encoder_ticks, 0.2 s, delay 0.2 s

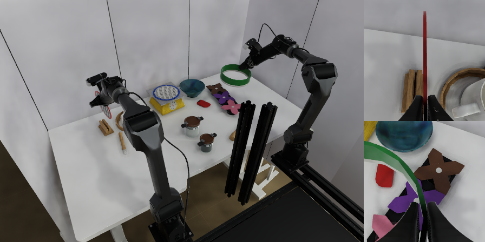R joints -20 85 -75 36 54 -57, 398 -335 232, 64 29 -71, 41 -91 0, 6. L joints 0 105 -97 4 42 -11, 522 313 195, 67 3 -74, 12 -99 7, 3. Camera -393 497 848, 64 -40 -66, -53 -85 0
1824,3015,1194,2458,2660,1403,6,2044,3245,950,2096,2529,1921,3

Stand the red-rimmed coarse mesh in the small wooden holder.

1824,3015,1194,2458,2660,1403,0,2057,3284,906,2088,2593,1980,0
